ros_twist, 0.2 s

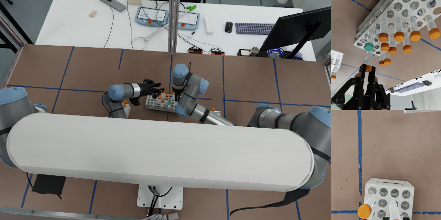R 505 -60 162, 2 1 -100, -100 1 -2, 21. L 506 45 272, 47 -69 -55, 83 56 0, 36. Camera -151 -27 1394, 42 3 -91, 7 -100 0

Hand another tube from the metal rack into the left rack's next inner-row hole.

right_twist: {linear: {x: 0.004, y: 0.002, z: 0.057}, angular: {x: -0.01, y: 0.02, z: 0.00}}
right_gripper: {position: 0.000}
left_twist: {linear: {x: 0.000, y: 0.000, z: 0.000}, angular: {x: 0.00, y: 0.00, z: 0.00}}
left_gripper: {position: 0.036}
